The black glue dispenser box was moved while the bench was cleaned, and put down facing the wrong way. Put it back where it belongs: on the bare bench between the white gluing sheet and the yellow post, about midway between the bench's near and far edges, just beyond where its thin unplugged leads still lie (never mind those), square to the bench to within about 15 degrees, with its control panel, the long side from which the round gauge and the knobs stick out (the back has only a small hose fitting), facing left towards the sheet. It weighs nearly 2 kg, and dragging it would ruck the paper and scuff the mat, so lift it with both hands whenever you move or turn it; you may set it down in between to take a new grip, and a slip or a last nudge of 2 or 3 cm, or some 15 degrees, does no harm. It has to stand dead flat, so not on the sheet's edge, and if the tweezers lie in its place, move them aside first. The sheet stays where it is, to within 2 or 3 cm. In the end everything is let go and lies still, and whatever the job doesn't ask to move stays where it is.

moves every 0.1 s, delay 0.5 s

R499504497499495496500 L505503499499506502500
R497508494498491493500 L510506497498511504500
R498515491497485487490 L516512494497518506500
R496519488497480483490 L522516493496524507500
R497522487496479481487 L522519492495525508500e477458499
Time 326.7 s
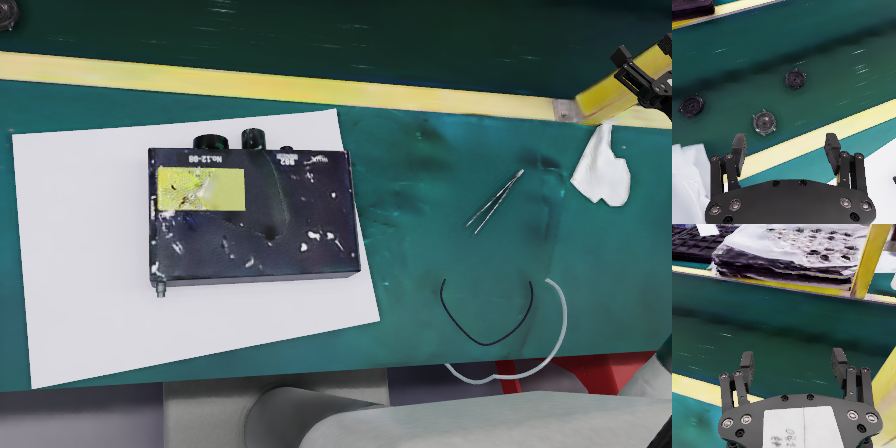C568 R629616347465524591593498537070e638646225 L442620334522558579596502472070e446619217

R496522486495478482492 L521517492495525509500e478452503
R497521486495478482489 L519519491494525511500
R497521487496479482492e547459505 L521517492495526509500
R496520488496479482489e545453507 L521514493496526509500
R498524486495478480492 L521513495496525509500e495477527
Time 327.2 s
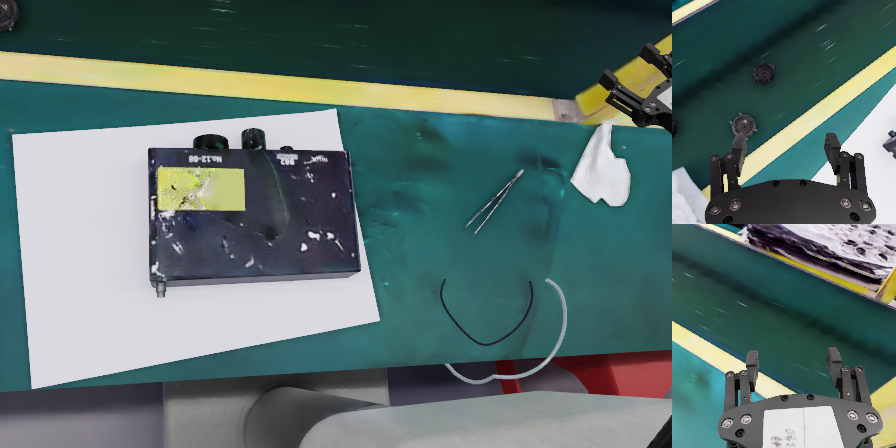C568 R626623342447537576576480562059e653638224 L453625332543563565579509439070e441611217

R497522486496478481491 L524511497497525508500e494463527
R497519487496478482494e526454520 L520513493496527510500e495454529
R496519487496478482500e524451523 L521515492496530510500e500450535
R500520488497479480500 L522516490496533512500e505446542
R498519487497478481500 L523517489495536513500e511440549
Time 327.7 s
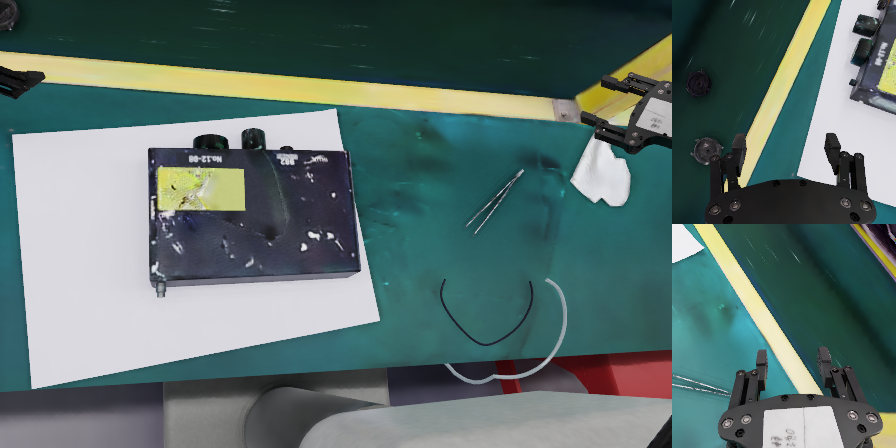C568 R623634334437561548536467588042e673620229 L466634327556575535540513409070e435596225

R495516488497478483500e502477530 L523518488495539515500e518438555
R493514490497478484500e504464531 L520518488495540517500e526438558
R499516489497478481500 L517517488495539517500e533442558
R499516489497478481500 L515515490496536517500e537453554
R499515489497477481500 L516513494496530514500
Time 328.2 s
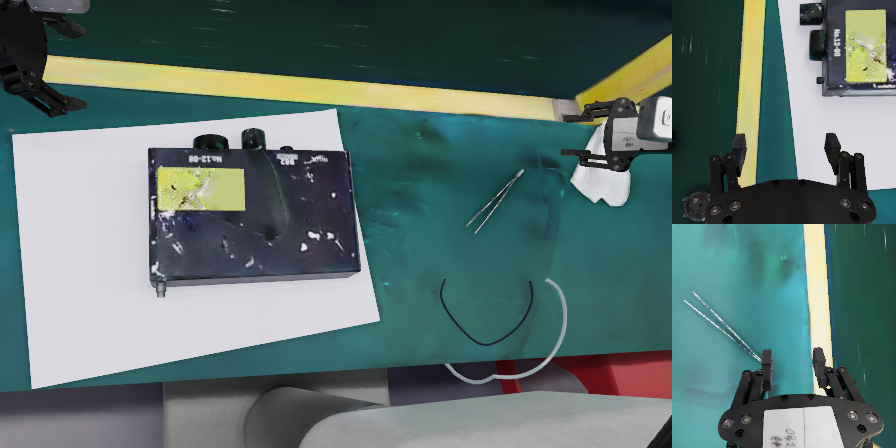C568 R621645326448583519487470594037e682602240 L478641324557581511503511401070e437580240

R499513490498479482500e490464533 L517512495497523509500
R499511492498481484500e488469530 L515511496497519507500
R499507496499487489500 L511508496497514505500
R499505498500491493500 L508506497498510504500
R500503498499495496500 L503502499500505502500
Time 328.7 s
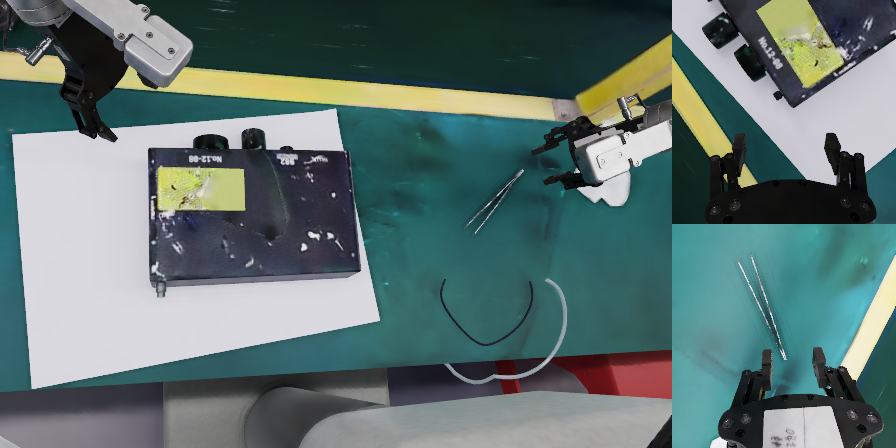C568 R618654320471596497446486583037e681589255 L489649319533591476445498417070e448562261

hold
hold
hold
hold
R498510499
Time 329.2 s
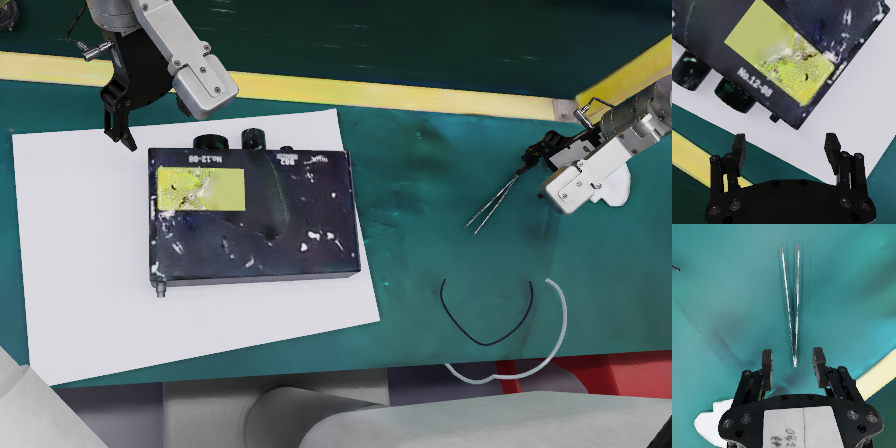C568 R617659317490599490428499569037e677580265 L495653317519592466428490432070e458559271

R496521498
R495529495
R495530495
R496525496e495498508
R497520497e495495507
R499512500
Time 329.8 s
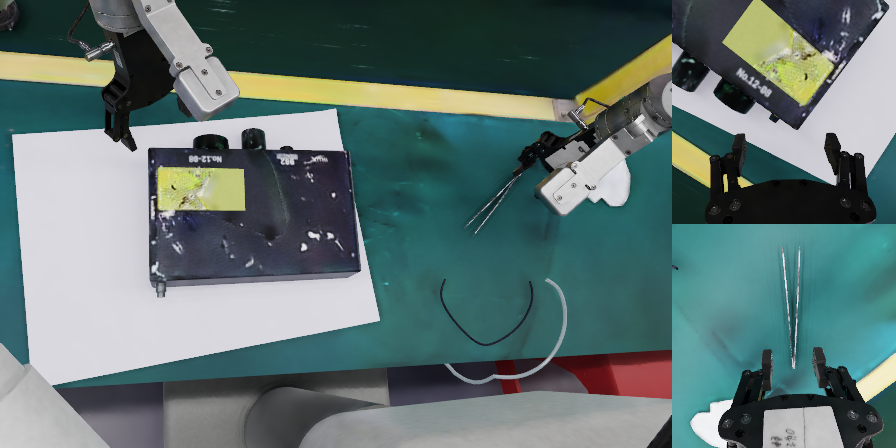C568 R616662317490599491427499569037e676579267 L495653317519592467427490432070e458558272

R499509499
R499506499
R500505499
R500503500500500500494e498493502
R501502500500500500494e499493502
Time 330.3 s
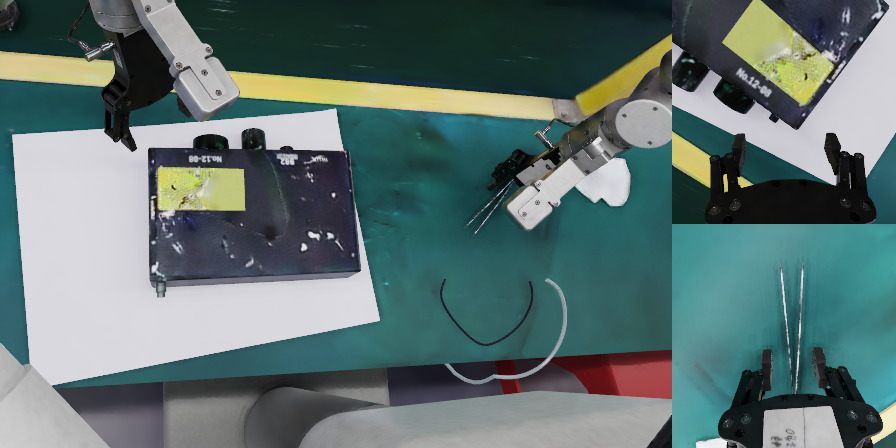C568 R614673315490599490427500569037e674580270 L495653317519592467427490432070e458558272

R501499501501500500488
R500500501501500500488
R501500500500500500488
R501500500500500500488
R500500500500500500489
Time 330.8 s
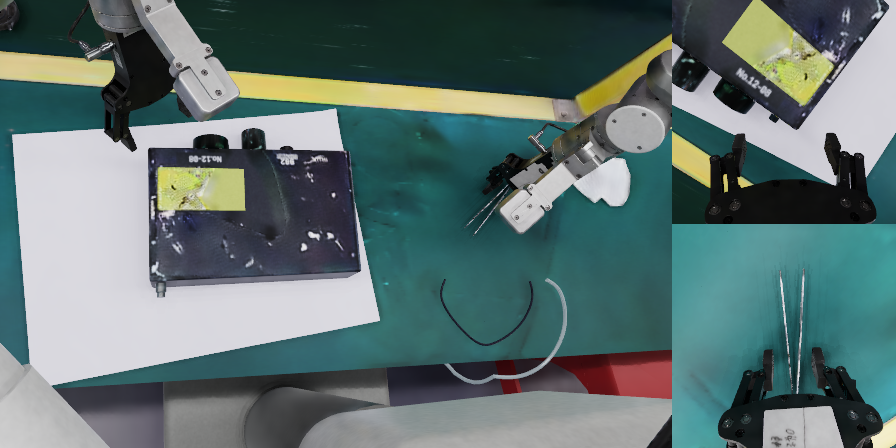C568 R614675315490599490427500569033e673580270 L495653317519592467427490432070e458558272

R500500500500500500492
R501500500500500500494
R500500500500500500495
R500500500500500500495
R500500500500500500504
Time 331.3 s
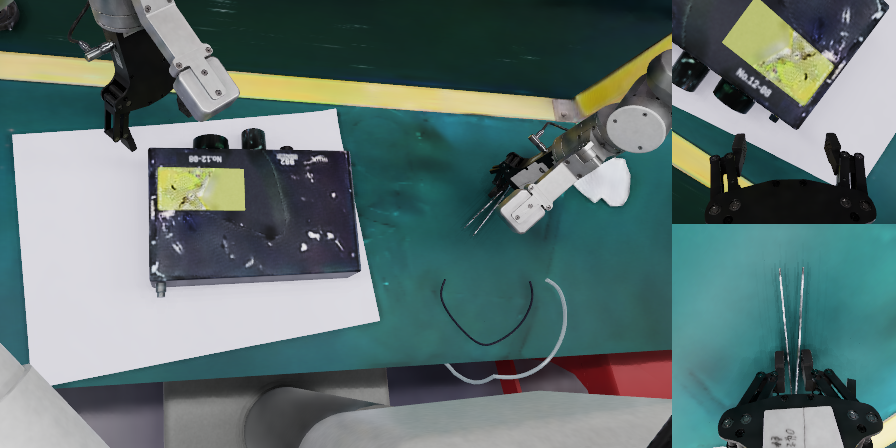C568 R614675315490599490427499568011e673579271 L495653317519592467427490432070e458558272

hold
hold
hold
hold
hold
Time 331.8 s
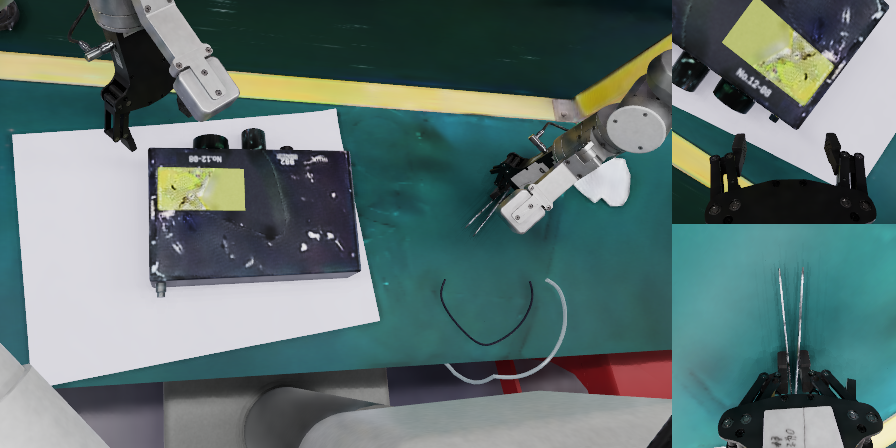C568 R614675315490599490427499568011e673579271 L495653317519592467427490432070e458558272

R500497500
R500494500
R500486500
R500480501
R499475502e502484497
R499474502e501482497
R501484502
R501495501
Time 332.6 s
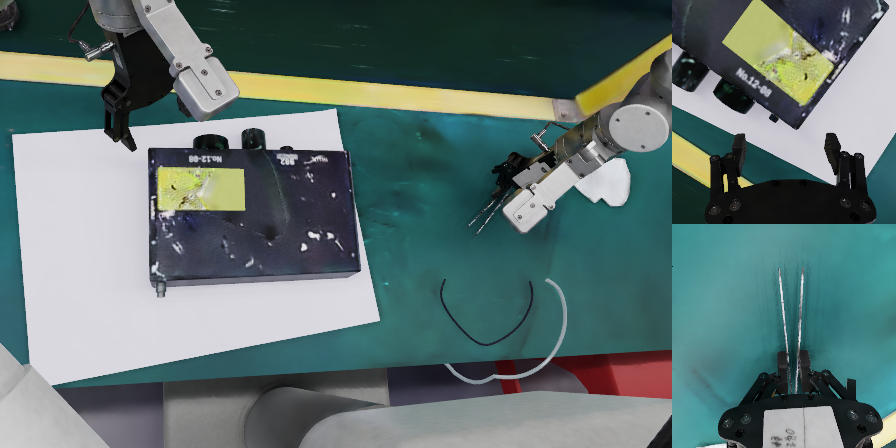C568 R614673315491599490427500568011e673578270 L495653317519592467427490432070e458558272

hold
hold
hold
R504498498500504500500
R508496497500508500500
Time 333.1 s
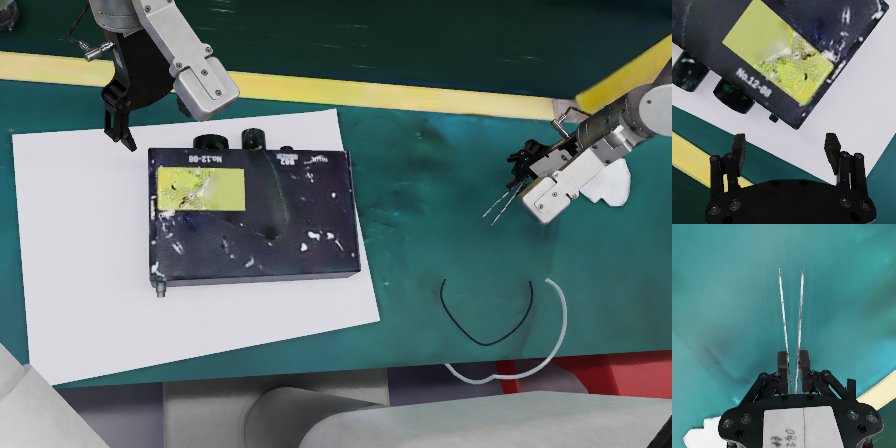C568 R614664315490599491427499568011e674573269 L495653317519592467427490432070e458558272

R515494495500513500500
R519493493500516500500
R521494492500517500500e513495476
R521494492500517500500e512496475
R521494493501518500500
R520496492500518501500
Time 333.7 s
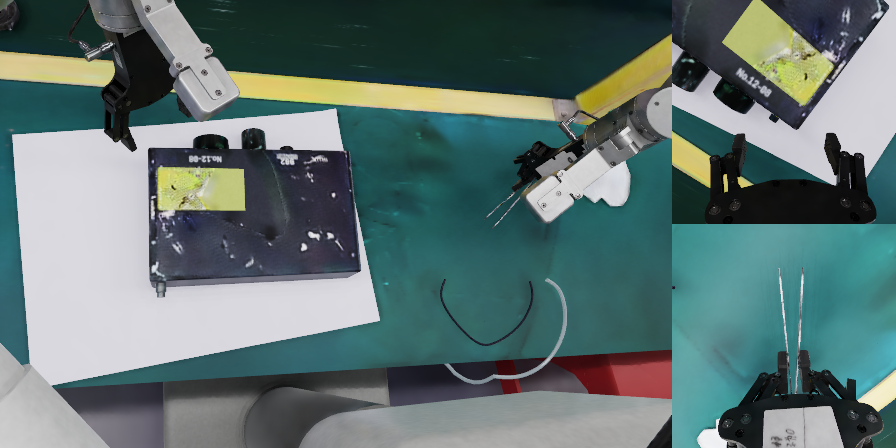C568 R617663314489599492435500576011e677573265 L495653317519592467427490432070e458558272

R520498491500517501500
R521499492500518500500
R521500492500518500500
R520500492500517500500
R520502492500518500500
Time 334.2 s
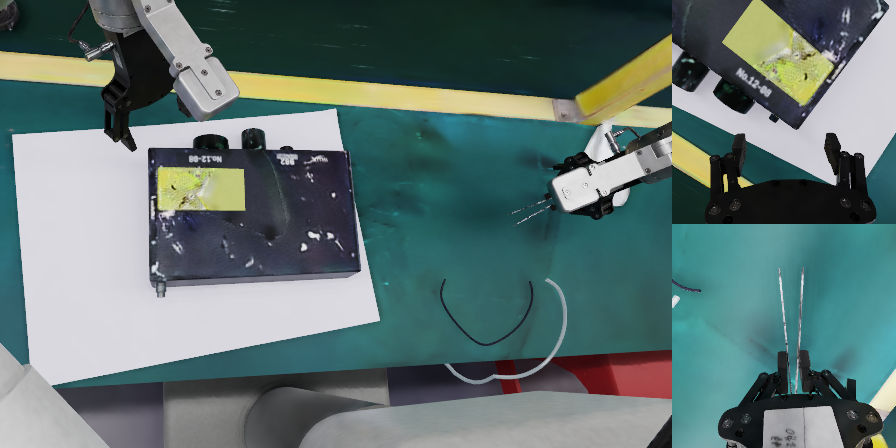C568 R627660311488599495460499592011e682573254 L495653317519592467427490432070e458558272

R521503492500518500500
R521505492500518500500
R520506492501518501500
R520508492501517501500
R521510491500517500500
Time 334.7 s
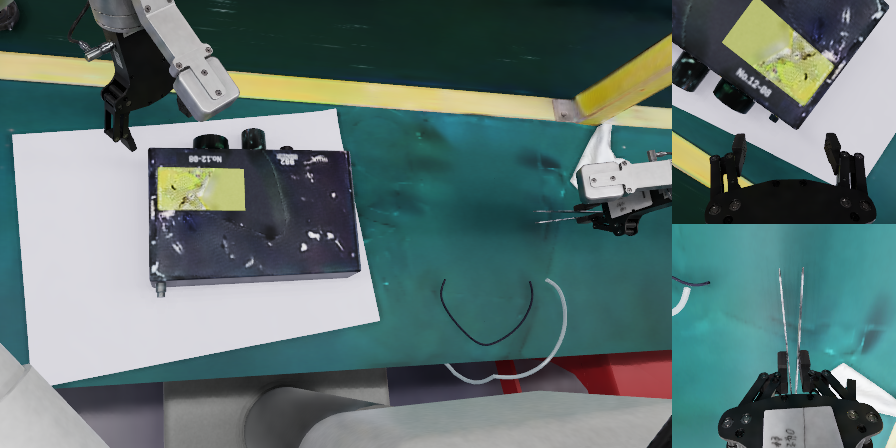C568 R639660307487599500495500600011e687576239 L495653317519592467427490432070e458558272

R521512491499518500500
R521513491499518500500
R522514491500518500500
R522516490500518500500
R518514491499514500500
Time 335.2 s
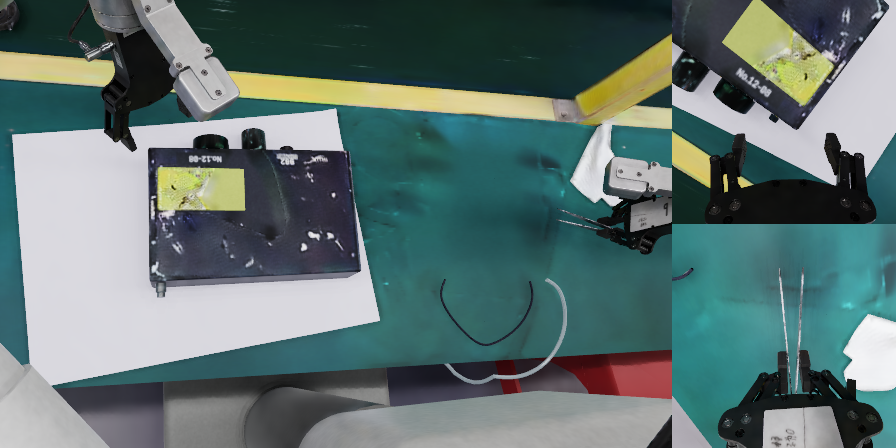C568 R650663303487599505527499596011e688580228 L495653317519592467427490432070e458558272

R513511493499510500500
R507510497500505500500
R503511499
R500509500
R500506500
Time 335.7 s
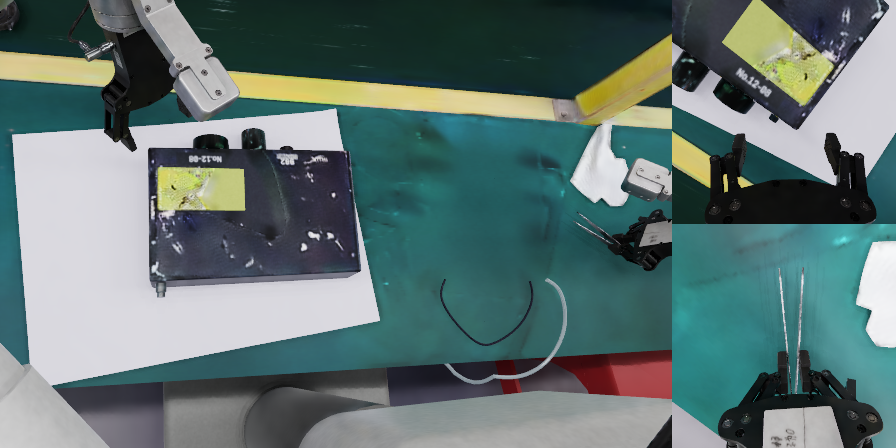C568 R661670299489599508555499583011e687582220 L495653317519592467427490432070e458558272

R500504501
R500503501e501495504
R500501501500500500526
R501500500500500499526
R501499500500500499518
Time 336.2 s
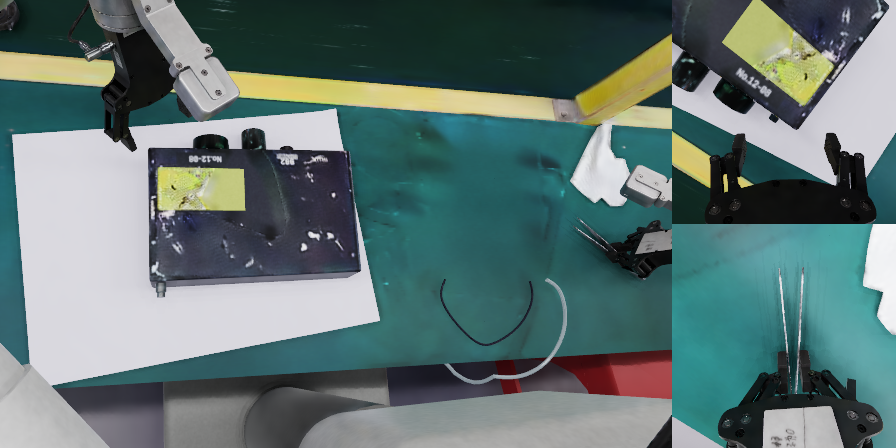C568 R662675298489599509559499581011e687582220 L495653317519592467427490432070e458558272

hold
R500493501
R500487500
R500478501
R500471502
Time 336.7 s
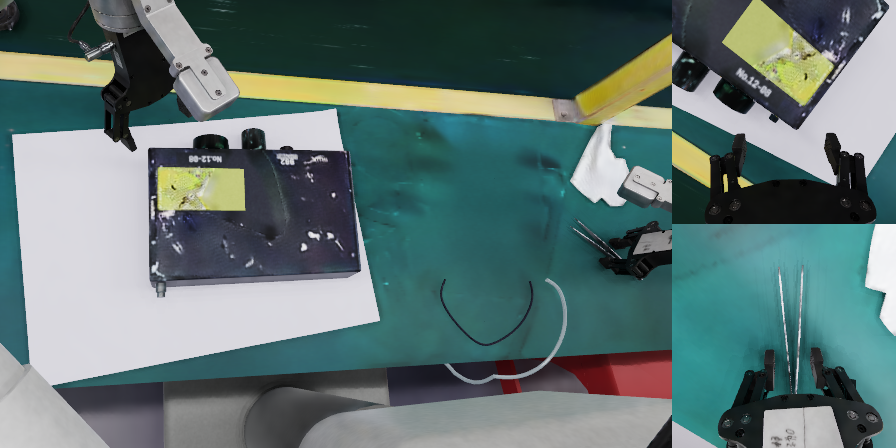C568 R662675298490599509559499580035e687581220 L495653317519592467427490432070e458558272

R501469504
R501471503
R501483503
R500494503
hold
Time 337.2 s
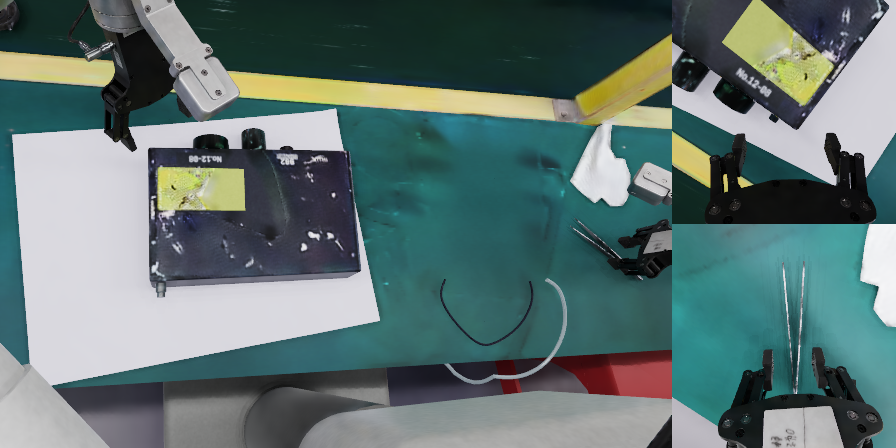C568 R662667297490599507559500581035e687581218 L495653317519592467427490432070e458558272

hold
R488500505500499501505
R476502509501499501505
R456503512501497501511 L499500499
R442504513501496501508 L498500498
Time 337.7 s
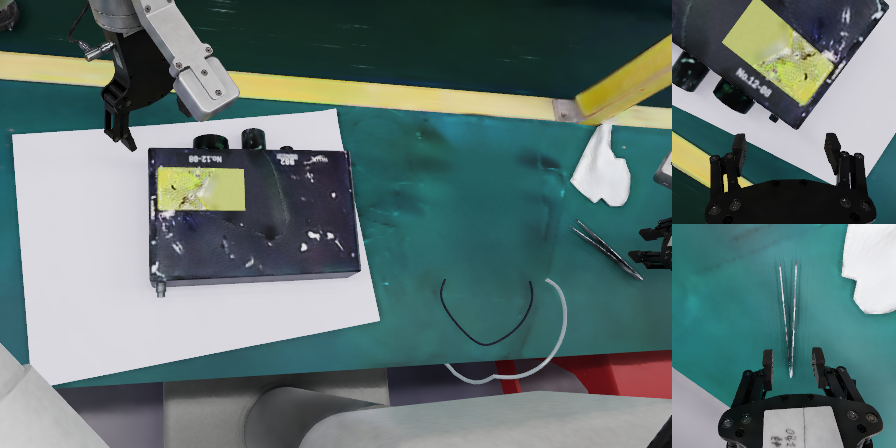C568 R662660298490599508559499581035e687581218 L495653317519592467427490432070e458558271

R436503512501494501513 L498500498
R437502509500494501510 L499499498
R438500505501495501514 L499499498
R437499502501495501510 L498500498
R436498496500495501511 L498500497
R437497494501494501507e483508548 L499500497500499500500
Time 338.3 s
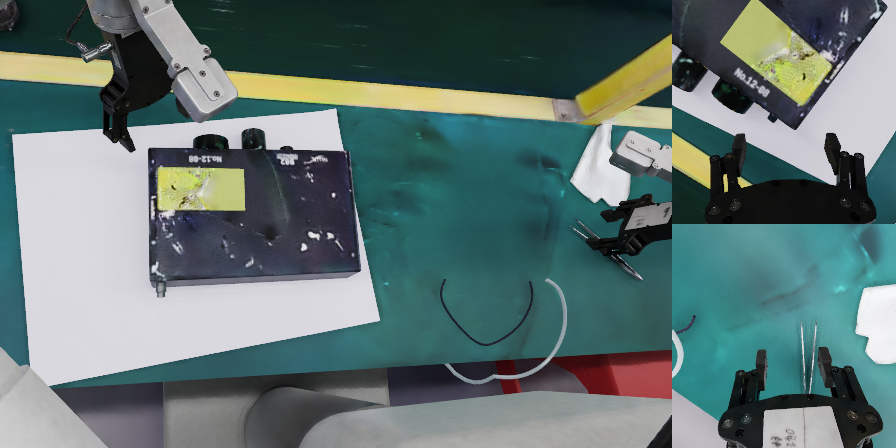C568 R639661304486599510557500582050e687579231 L494653317519592467427490432070e458558271

R437496490501494501500e480512546 L499499498
R435496485500495502500 L498499498
R436493483501495502500 L498500498
R437491481502495502500 L498500498
R440490478502495501500 L498500498
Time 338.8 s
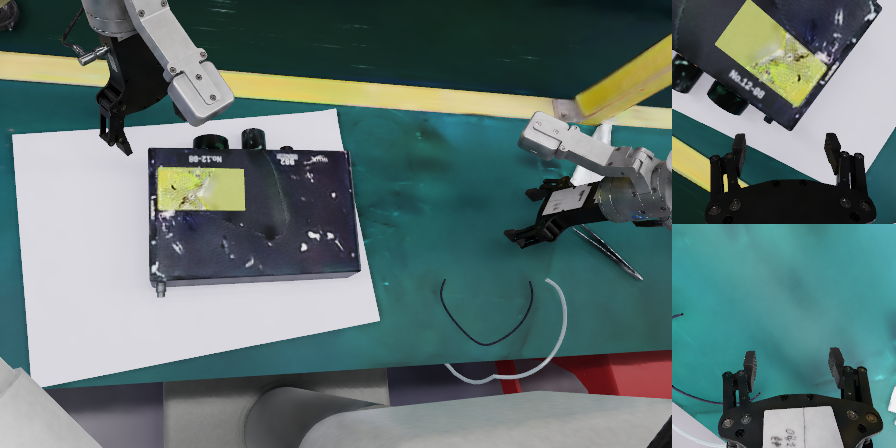C568 R608660305484598511552499585068e681575255 L494652315519592467428490432070e457558270

R442489475501495501500e451479544 L498499498
R451489477501495501500e454478535 L499500498
R460490481502496500500 L499500498
R471493485501497500500
R478495488501497501500
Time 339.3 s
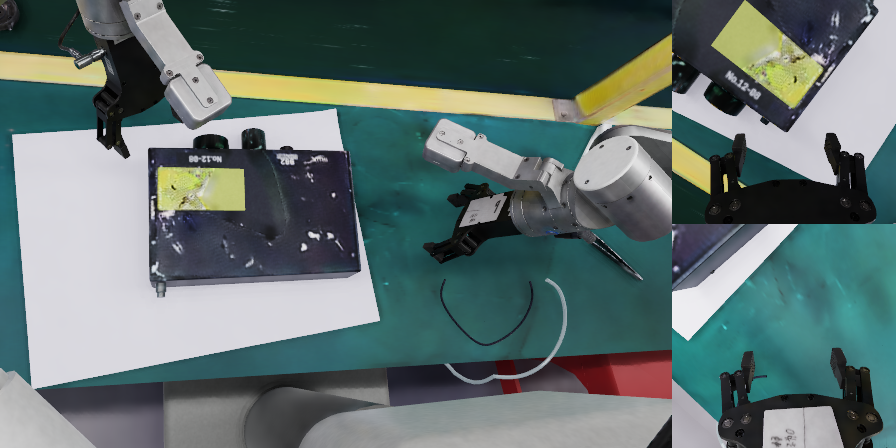C568 R576656296479597511548500588069e666575277 L493652315519592467428490431070e456558269

R488497496
R496498498
hold
hold
hold
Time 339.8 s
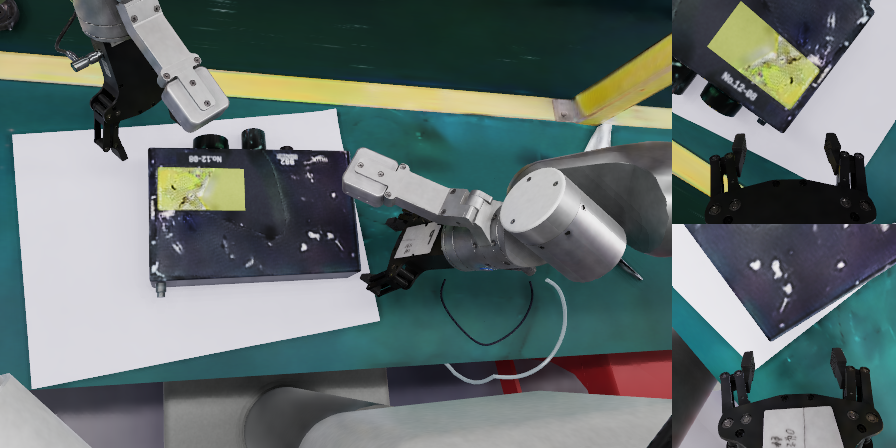C568 R558652287478597511543500590069e649569290 L492652314519592467428490431070e455558269

hold
R498514501 L500513499
R497528501 L499526498
R499535497 L500532495
R500531497 L501528496
R500525497 L502523496
R500514498 L501513498e498513501
R499512498 L501511498e497512501
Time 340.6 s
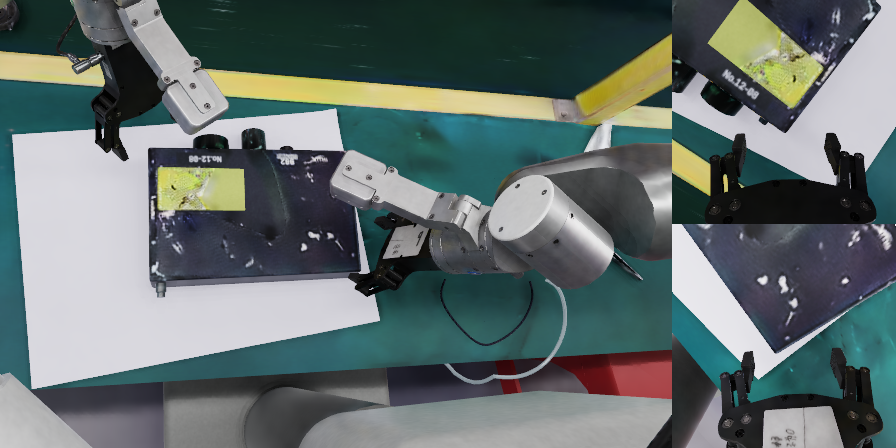C568 R555654287476596513543498590069e646570292 L492655314519593468428491431070e455559269

R498513500 L503511499
R499513499 L502511498
R500508499499500499493 L504507499499499500493
R500505499500500499493 L506505499499499500493
R499504500500500500495e500507499 L506503499500500500494
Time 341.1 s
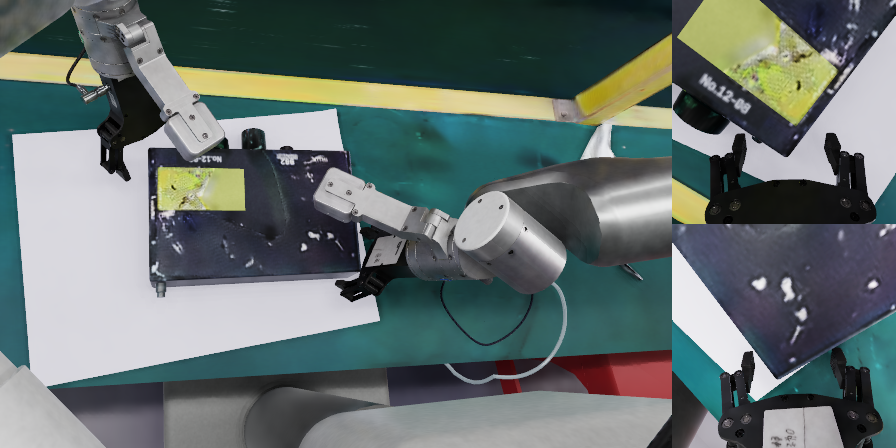C568 R554666287476596512543499590069e644579293 L493667313519592467428490432070e456565271

R500503500500500500486e502507499 L507501500500500499486
R500501500500500500493 L508500500500501499486
R500500500500500500486 L506500500500501500486
R498499502500501501486 L506500499500501499486
R497498504501501501486 L507500498499501498486
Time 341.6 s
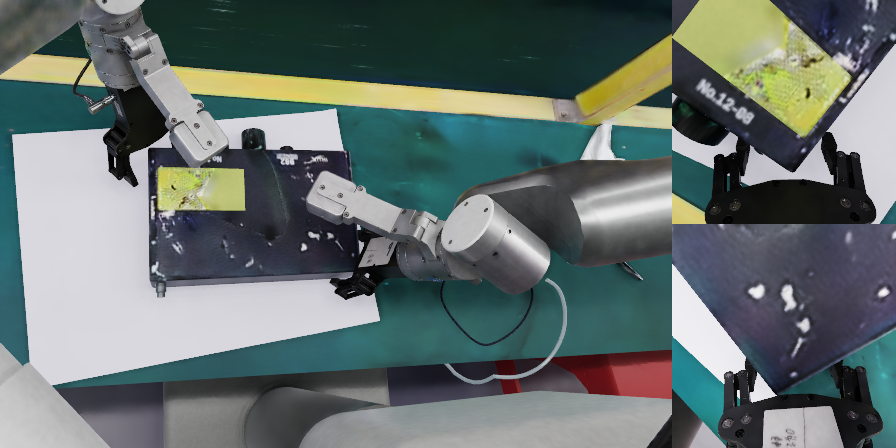C568 R554669287477597512543499590063e643581294 L494670312519592467429490431064e456567272

R497497505501501501486 L508500498499501498486
R497498505501501501486 L508500497499500498486
R497498505502500501486 L508500497499500498493
R496497506502500502486 L508499497499501498493
R496497506502501502493 L508499497499501498493
